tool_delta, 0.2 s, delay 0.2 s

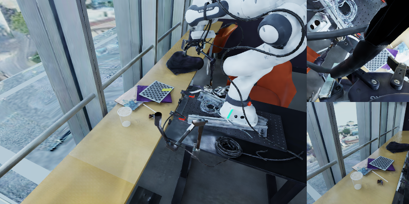R 249 492 1111, -2 100 2, -97 -2 -24, 88. Camera 935, 0 62 78, 100 0 0

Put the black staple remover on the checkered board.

R472579537492505519500
